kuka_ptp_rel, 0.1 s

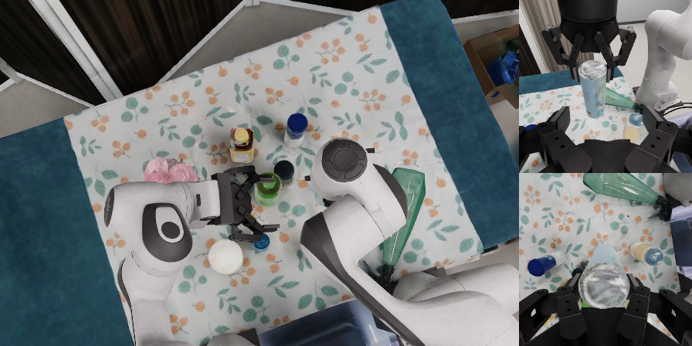R joints 4 -41 24 -144 13 106 76, 302 -66 345, 2 -5 -100, -98 21 -3, 52. L joints -12 -35 13 -153 -53 99 73, 301 53 375, -18 -86 -49, -98 21 0, 85. Camera 156 137 1591, 17 -6 -98, -30 -95 1

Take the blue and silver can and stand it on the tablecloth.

R: PTP_REL {A1 -0.06, A2 0.25, A3 0.25, A4 0.68, A5 -0.13, A6 -0.29, A7 0.25}
R: GRIP(11.7)
L: PTP_REL {A1 0.00, A2 -0.04, A3 0.06, A4 -0.02, A5 0.08, A6 -0.05, A7 -0.01}
